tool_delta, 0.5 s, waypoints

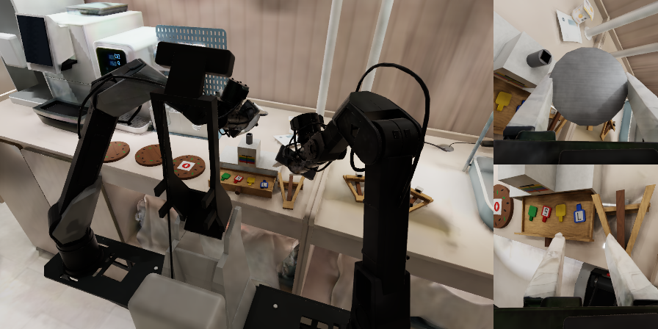R 107 529 698, -27 72 64, 87 46 -15, 41. L 17 433 809, 46 47 75, 65 -76 9, 76. Camera 652, 0 59 81, 100 0 0

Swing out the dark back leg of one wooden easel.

R410564524458523464505 L521483537539483597488
